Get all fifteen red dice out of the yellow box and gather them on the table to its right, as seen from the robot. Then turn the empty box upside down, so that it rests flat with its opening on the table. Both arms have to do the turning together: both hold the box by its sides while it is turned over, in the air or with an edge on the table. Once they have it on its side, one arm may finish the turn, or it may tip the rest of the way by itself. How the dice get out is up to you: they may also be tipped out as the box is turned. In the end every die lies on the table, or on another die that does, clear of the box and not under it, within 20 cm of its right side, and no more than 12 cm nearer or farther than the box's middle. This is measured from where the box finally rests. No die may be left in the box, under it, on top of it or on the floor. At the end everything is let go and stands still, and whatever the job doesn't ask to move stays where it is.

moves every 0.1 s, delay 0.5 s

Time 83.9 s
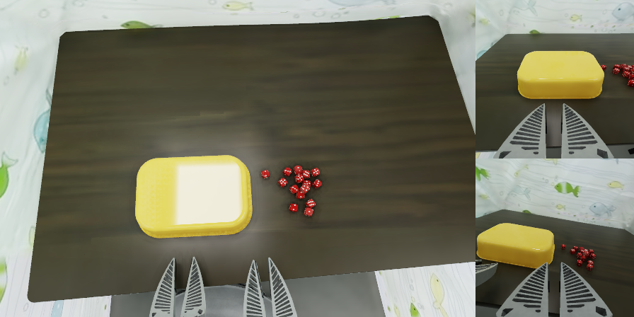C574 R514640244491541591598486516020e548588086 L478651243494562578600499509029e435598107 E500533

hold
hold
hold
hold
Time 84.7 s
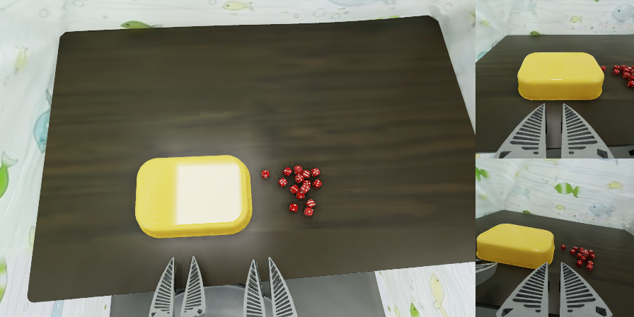C574 R514640244491541591598486516020e548588086 L478651243493562578600499509029e435598106 E500533

hold
hold
hold
hold
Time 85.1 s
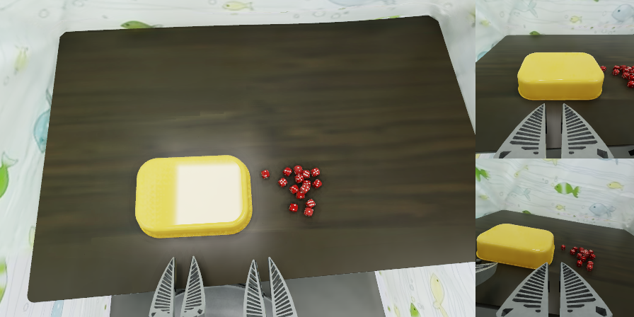C574 R514640244491541591598486516020e548588086 L478651243493562578600499509029e435598106 E500533

done
